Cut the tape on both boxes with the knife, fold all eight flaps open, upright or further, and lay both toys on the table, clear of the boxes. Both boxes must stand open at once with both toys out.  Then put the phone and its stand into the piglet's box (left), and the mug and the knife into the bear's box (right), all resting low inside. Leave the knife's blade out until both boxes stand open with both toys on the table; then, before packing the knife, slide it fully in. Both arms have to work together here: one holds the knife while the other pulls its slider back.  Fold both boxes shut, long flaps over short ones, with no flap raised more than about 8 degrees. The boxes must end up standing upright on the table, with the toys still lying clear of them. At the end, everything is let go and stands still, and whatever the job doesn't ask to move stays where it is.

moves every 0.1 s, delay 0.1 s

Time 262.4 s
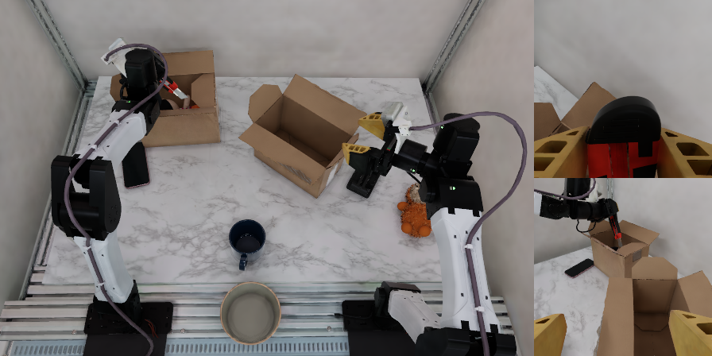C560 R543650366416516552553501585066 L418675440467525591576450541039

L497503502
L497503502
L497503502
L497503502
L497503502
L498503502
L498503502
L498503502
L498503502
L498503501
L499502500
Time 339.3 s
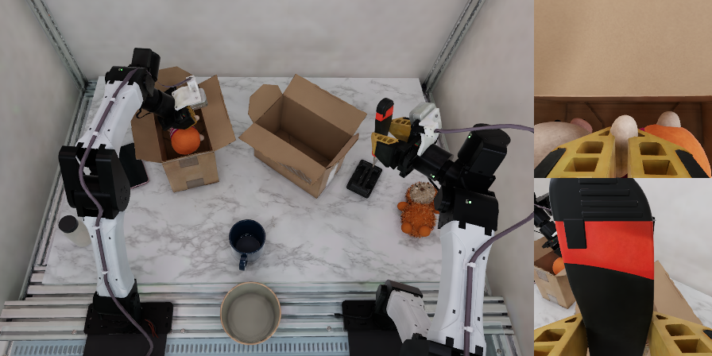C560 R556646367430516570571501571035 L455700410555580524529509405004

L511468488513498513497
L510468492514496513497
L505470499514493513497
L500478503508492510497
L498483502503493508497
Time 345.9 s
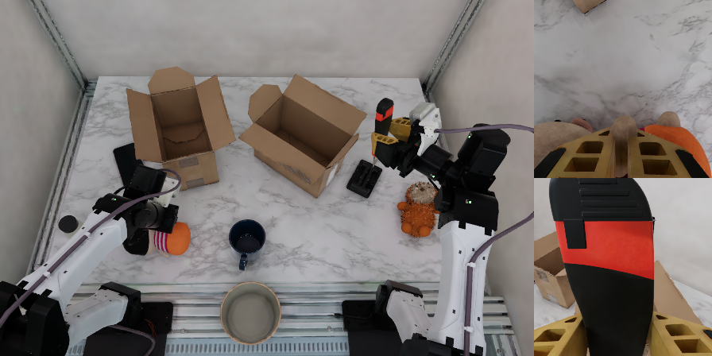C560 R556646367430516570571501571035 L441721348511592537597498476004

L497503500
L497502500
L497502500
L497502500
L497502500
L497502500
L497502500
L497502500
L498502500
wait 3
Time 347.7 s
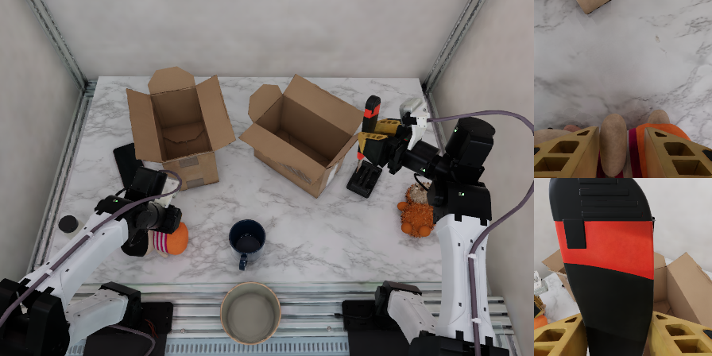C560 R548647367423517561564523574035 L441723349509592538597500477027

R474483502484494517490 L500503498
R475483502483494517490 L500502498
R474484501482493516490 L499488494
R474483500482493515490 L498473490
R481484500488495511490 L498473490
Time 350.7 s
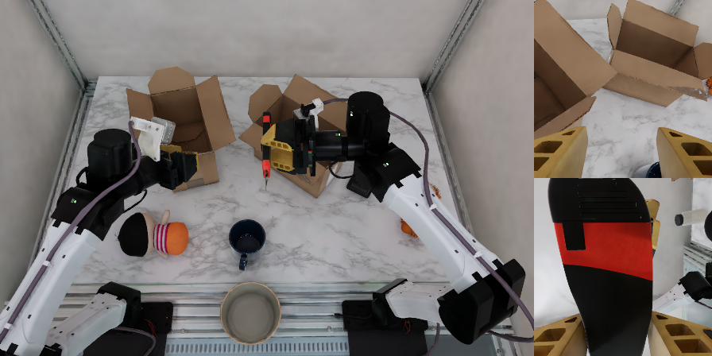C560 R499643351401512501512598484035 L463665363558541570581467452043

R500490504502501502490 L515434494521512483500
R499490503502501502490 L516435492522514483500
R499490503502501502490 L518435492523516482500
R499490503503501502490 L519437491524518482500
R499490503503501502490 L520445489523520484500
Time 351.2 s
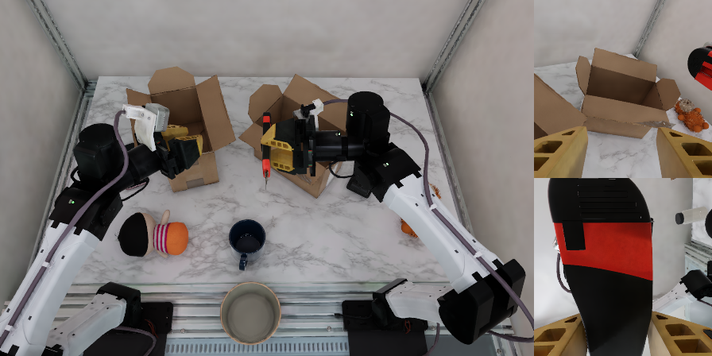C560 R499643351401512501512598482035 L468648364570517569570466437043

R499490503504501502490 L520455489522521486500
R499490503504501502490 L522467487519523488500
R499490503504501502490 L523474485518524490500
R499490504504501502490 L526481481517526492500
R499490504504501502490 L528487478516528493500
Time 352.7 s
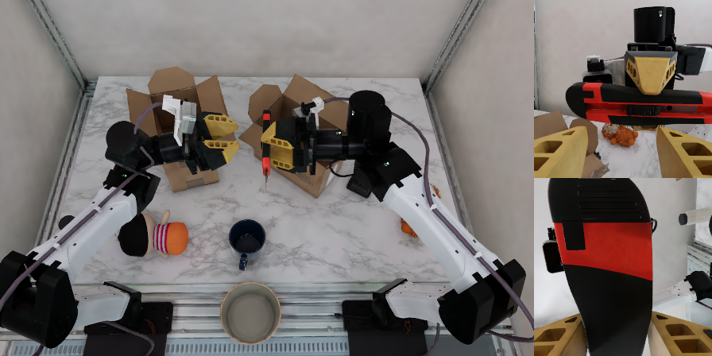C560 R499641351401511501510598483035 L491641357598482513510485402043

R499496502 L504502492501506500500
R500496503 L501499496501503500500
R500496503
R500496503
R499496502
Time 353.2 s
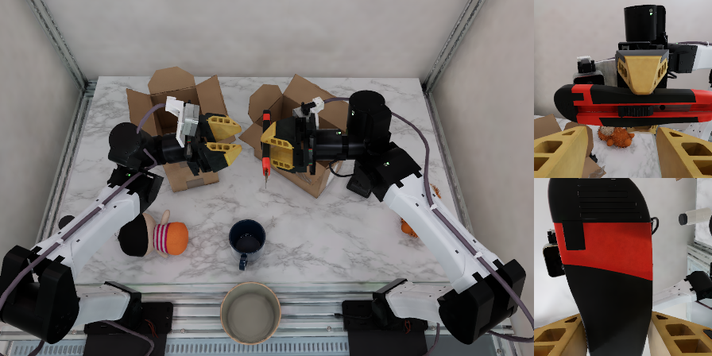C560 R499641351401511501510598484035 L492641356598482509507488401043

R499496502 L500502499
R499497502
R499497503
R500497503
R500497503
R499497503
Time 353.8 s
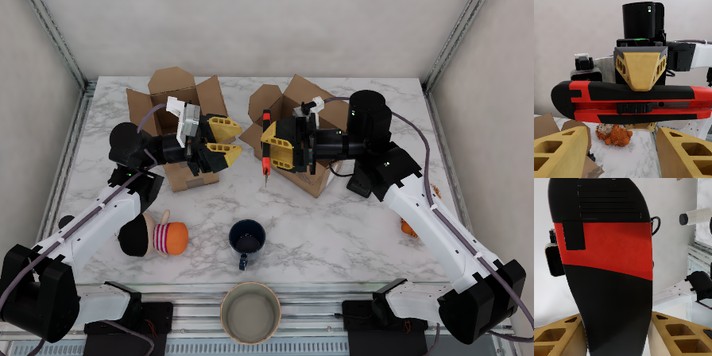C560 R499641351401511501510598484035 L492642356598482508505487401043

R499497502
R499497502
R500498503
R500498503
R499498503
R499498502
R499498502
R499498503
R499498503
R500498503
R500498503
R499498503
R499498502
R499498502
R499498503
R500498503
R500498503
R501499501 L505500497499498500500
R503500499502499501490 L509502494498496501500
R502501500 L511502493497494501500
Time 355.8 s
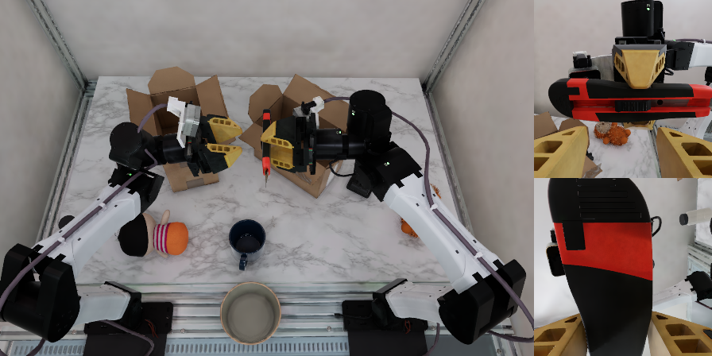C560 R499641351401511501510598484035 L493642355598483507504486401043

R500502501501500500490 L511502493497493501500
R500502500 L509499495499492500500
R500503500 L507499499499493501500
R500503500 L505501501499494501500
R500503500 L504501503499494501500
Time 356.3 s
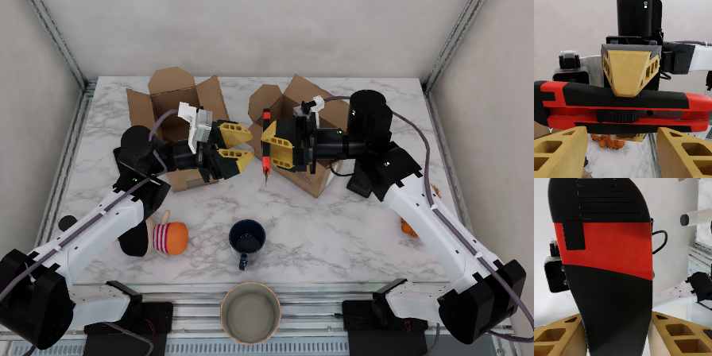C560 R499641351401510502510598484035 L498642353598483510507484402043

R500503500 L505499503500495501500
R500503500 L506499503501496501500
R500503500 L505498503501497501500
R501503500 L501498502501497500500
R500503500 L499499502
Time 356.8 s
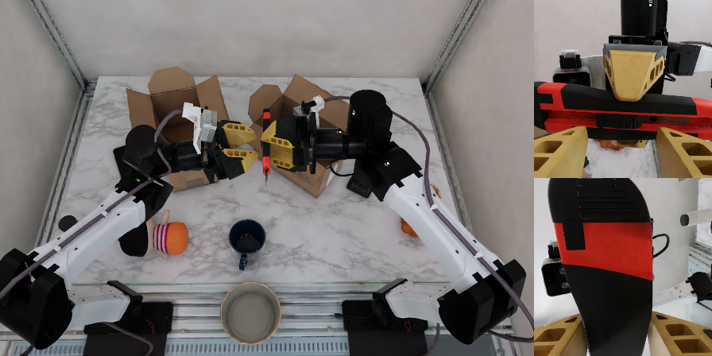C560 R499641351401510502510598484035 L499642353598483511509483402043

R500503500 L499501502
R500503500
R500503500 L499501502
R500503500 L499501502
R500503500 L499501502
R500503500
R501502500
hold
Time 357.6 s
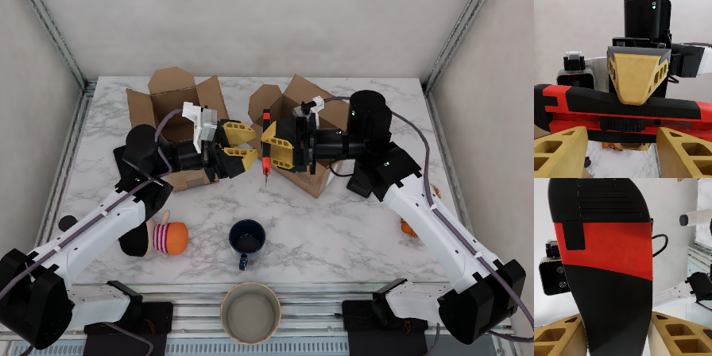C560 R499641351401511502510598485035 L499642354598483513510483402043

L499499498
L499498497
L499498497
L499499497
L500499497
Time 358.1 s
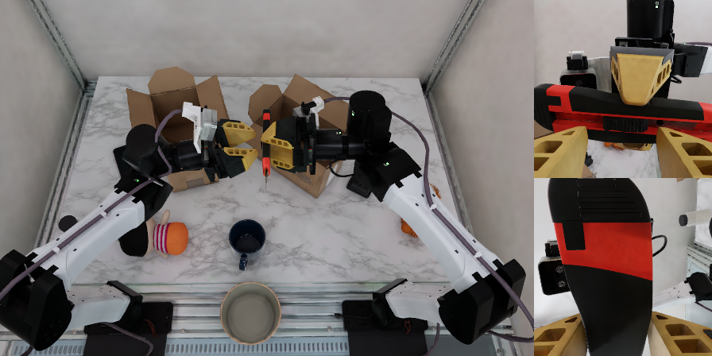C560 R499641351401511502510598485035 L499642354598484514512483402043

L500499497
L500499497
L500499497
L500499497
L500499497
L500500498
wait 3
L503500499
L506500499
L508499500
L509498502
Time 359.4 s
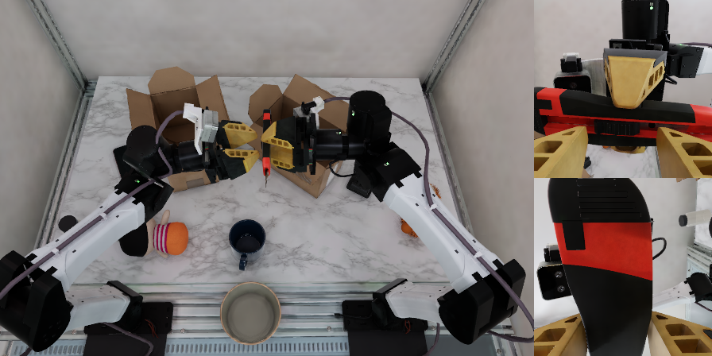C560 R499641351401511502510598485035 L500641353598483513510484402043

L507499505
L505499506
R499499492 L505500512
R499498485 L505501519
R499497479 L505502526
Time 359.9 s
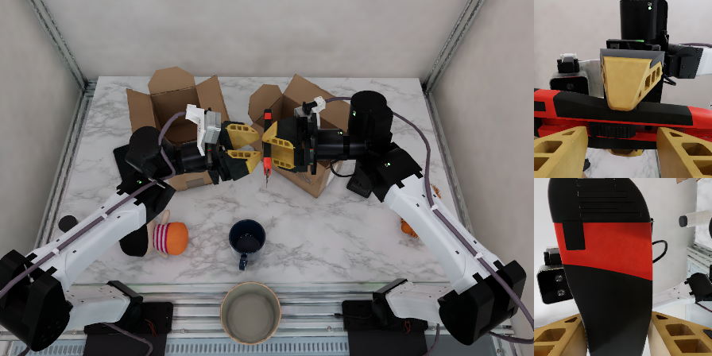C560 R500641351401510502510598485035 L501641353598483513511484402043

R498496476 L504504529
R496498475 L503504530
R495498468496496500490 L501506536
R494497461496493500490 L500508543498495500500
R493495454495490500490 L499508549496492499500
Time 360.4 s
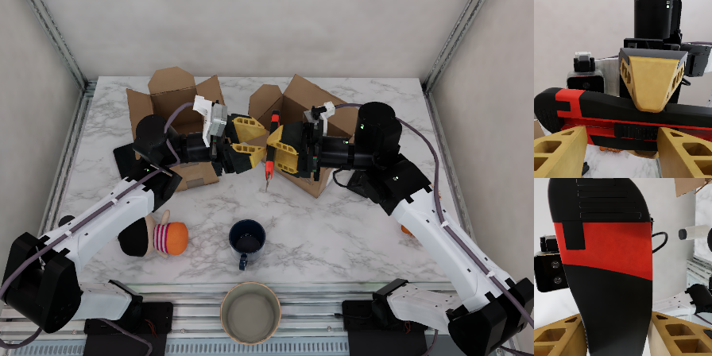C560 R502640350401510513509599488035 L504641355599484504502488401044

R492494447494487501490 L498509555495489499500
R491494440494484501490 L497511561493487499500
R492494437493482501490 L496513565492485499500
R492494436493481501490 L495513568492484499500
R492494441493479501490 L493513564491482498500
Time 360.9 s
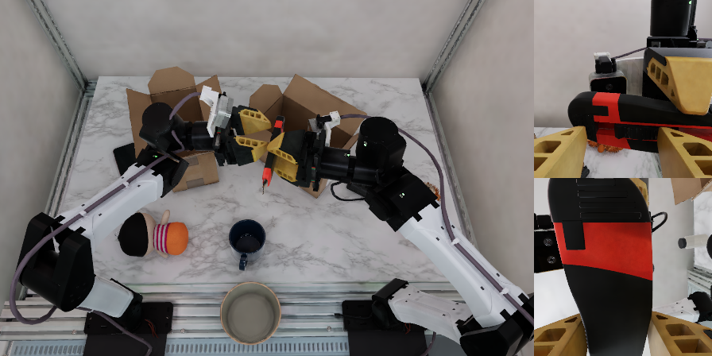C560 R502640346403511523509599489035 L506641358599485494492493401045

R492494441493477502490 L491513564490479498500
R491494441493474502490 L490514565488477498500
R491494441493474502490 L490514565488476498500
R491494441493474502490 L490513565488476498500
R492494441494474502490 L490513565488476498500
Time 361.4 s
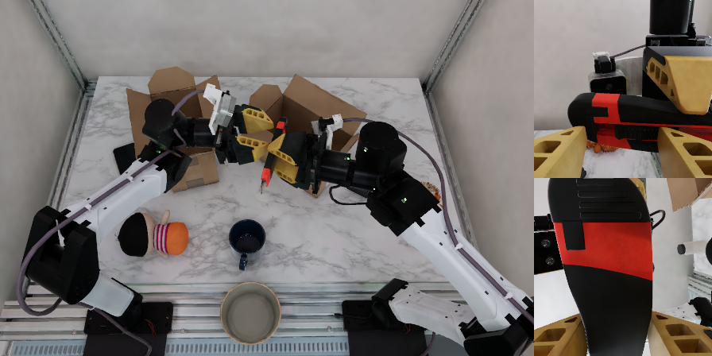C560 R502640346404512526509599488035 L506641357598485489488494401045

R492495452494473502490 L489512555488476498500
R491497462494473502490 L487510546488475498500
R491498471494473502490 L486510536488475498500
R490499481494474502490 L485508528488476498500
R491497491495478502490 L485504519490478498500
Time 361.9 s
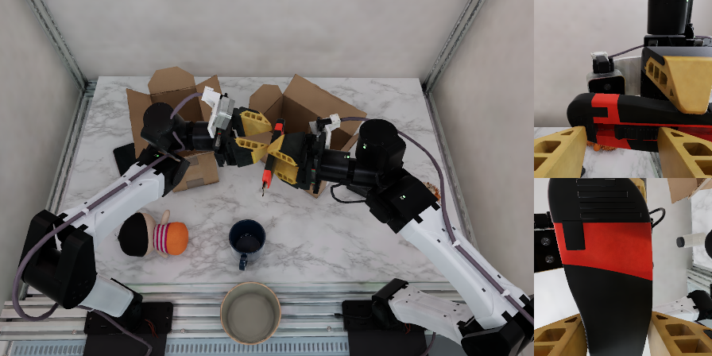C560 R502641345403512520509599486035 L505642357599485494492491401045

R492496499497482502490 L487500510493481498500
R493495499499486502490 L490499509495486498500
R495493498500491502490 L487502509497490499500
R497489498502495502490 L485508509497494500500
R497488500503497502490 L483512508496496501500
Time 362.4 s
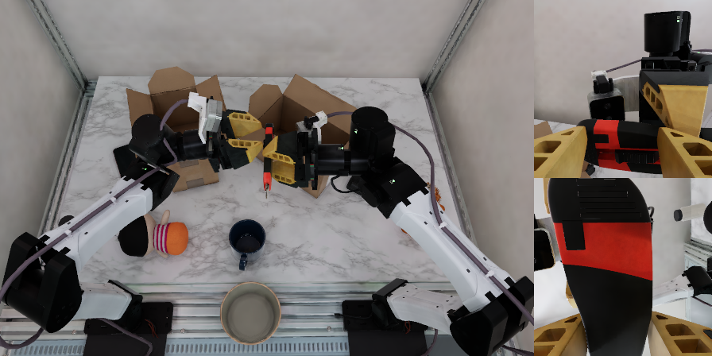C560 R500643345401512503512598482035 L501641358598482510507487401044

R498488501503498502490 L486508506497498501500
R498488502503498502490 L488504502
R498488503503499502490 L489504499
R498488503503499502490 L488505498
R498488503503499502490 L488505497
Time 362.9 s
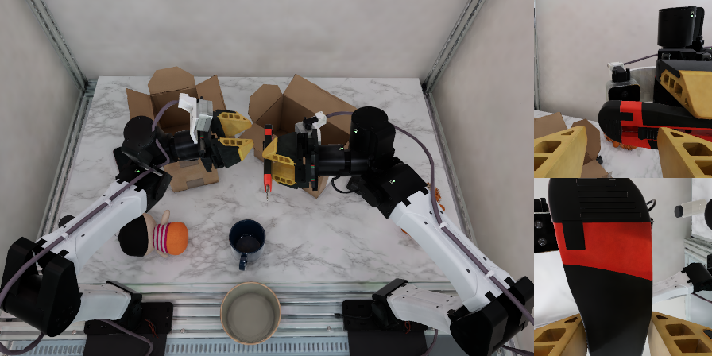C560 R500643344401512502512598482035 L496643360598483515512485402044

R498488503503499502490 L488503496
R498488503503499502490 L489502495
R498488504503499502490 L492500495
R498488504503499502490 L494500495
R498490504 L496500496
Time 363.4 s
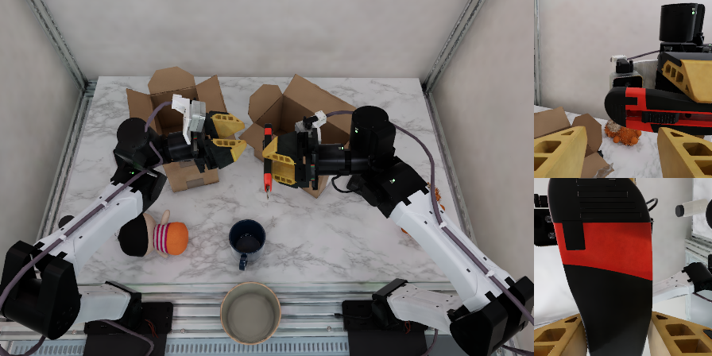C560 R500642344401511501511598483035 L493644360598484515512484402044

R498494503 L496500496
R497495503 L496500497
R498495504 L496500497
R498495504 L496500497
R498495504 L496500497
R498495503 L496500497
R498495504 L496500497
R498495503 L497500497
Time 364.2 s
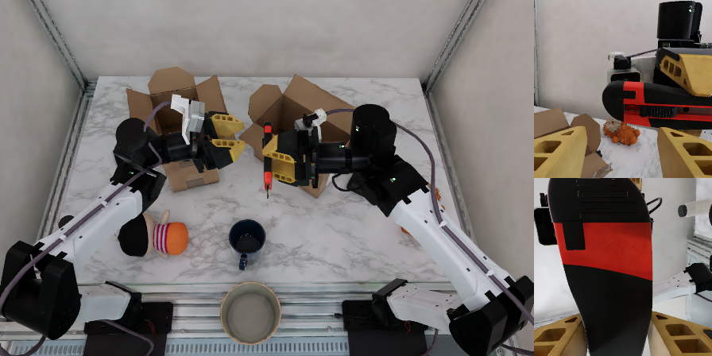C560 R500641344401511501511598484035 L493644360598484514511484402044

R498495502 L499500498
R499496502
R499496502
R499496502
R499496502
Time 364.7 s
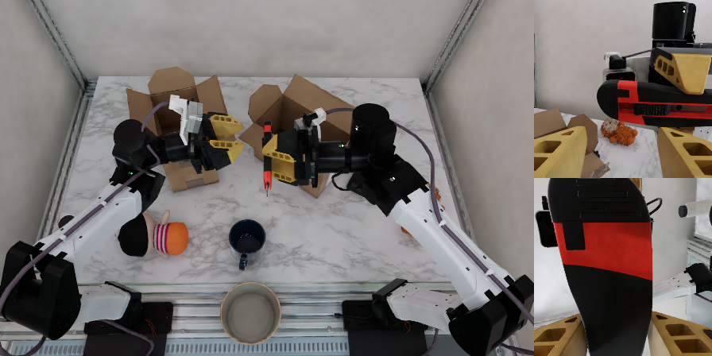C560 R500641344401511501510598484035 L492644359598483512510484402044

R499496502
R499496502
R499496502
R499498501
hold
hold
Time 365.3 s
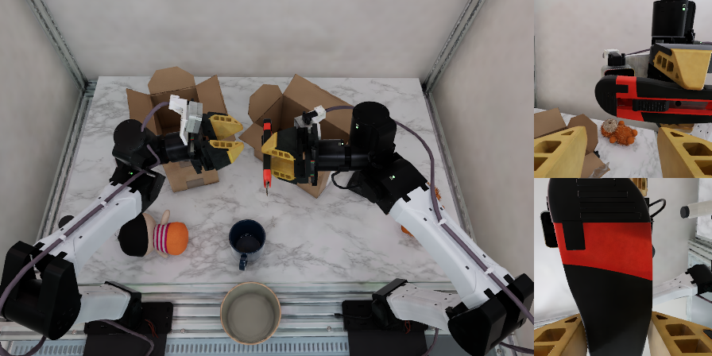C560 R499640345401510501510598485035 L492644359598483512510484402044

hold
R498509513503503495490 L492500508501495502522
R496518525507505490490 L483499515502490504522
R496523531508506487490 L480498517502488505511
R499532534509507483490 L477498517503486507500
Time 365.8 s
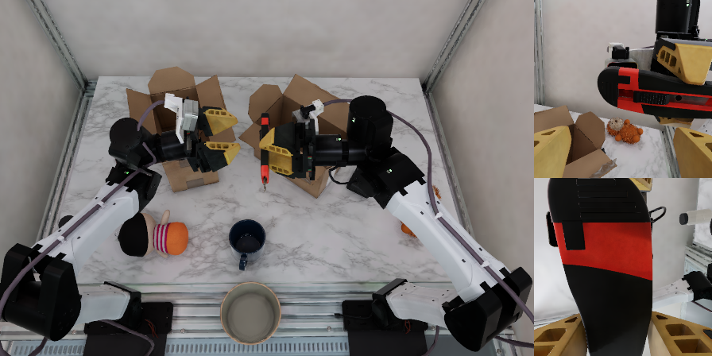C560 R498640349401512502512599491035 L489644362597485517515484402066

R502536534511508480490 L476498518503485509500
R505535533514507479490 L473498519503484510500
R507534531516506478490 L471499518503484511500
R510532528516504477490 L470501514502485512500
R512530525516503477490 L470504511502485512500
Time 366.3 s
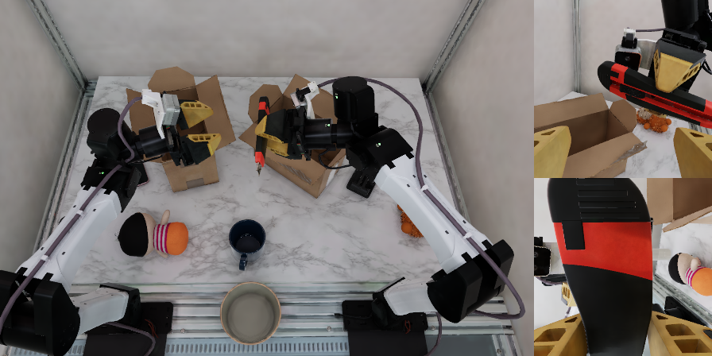C560 R497648362405528513529595510035 L478644367594493534533489406066

R515528523516502476490 L470504507501486513500
R517528521516501476490 L470505503501486513500
R519527520515500476490 L470505499501487514500
R520528519514499475490 L470506496501488514500
R521528518514498475490 L471507493500489514500
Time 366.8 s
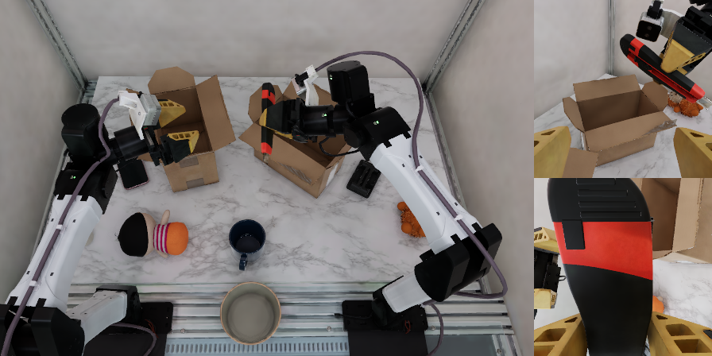C560 R500652372413543523549581534035 L465646369587505550550495414066

R522528517513498475490 L471508490499490514500
R524528517512497474490 L483507491499495510500
R525528517512497474490 L495505492499499506500
R527528517511496473490 L503502495499502504500
R528530515510495472490 L503499497
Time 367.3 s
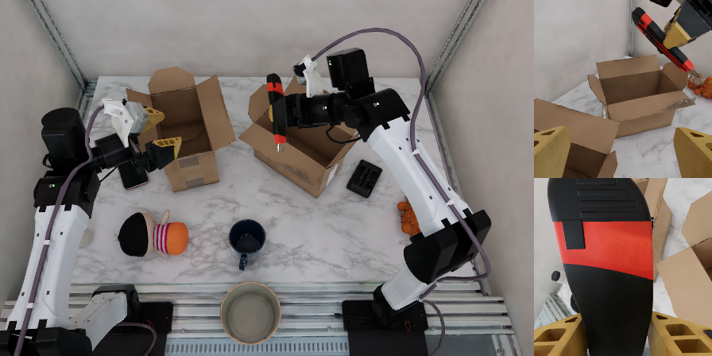C560 R506656382424556532564556552035 L456649367580515558559499419066

R529531516508495472490 L502497498
R529532516507494472490 L502495498
R530534515506494471490 L502494498
R531535515505493471490 L503494498
R532538514503492470490 L502494499
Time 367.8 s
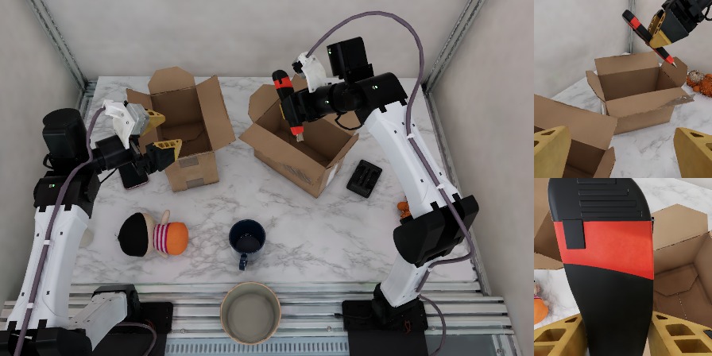C560 R513662392439569539571526565035 L456651367580517558559498419066

R533539514502492470490 L502494499
R534541513500492470490 L502494499
R532540510498492472490 L503494499
R527534505497494477490 L503494499
R524531502496495480490 L502494499
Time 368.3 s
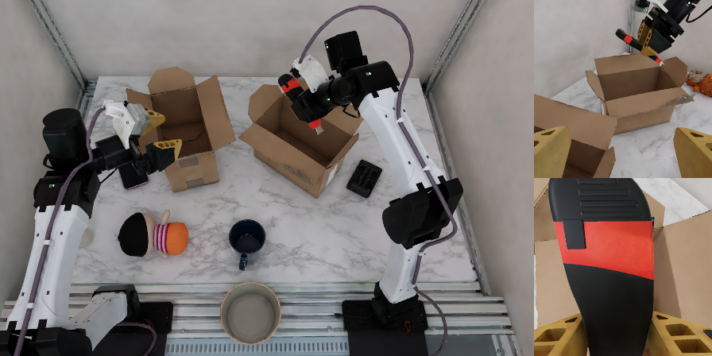C560 R522672402456580541567499574035 L456651367580517558559498419066

R522527498495496482490 L502494499
R520525498494496484490 L502494499
R519524498494497485490 L502494499
R517524496493498487490 L502494499
R516523494493499488490 L502493499
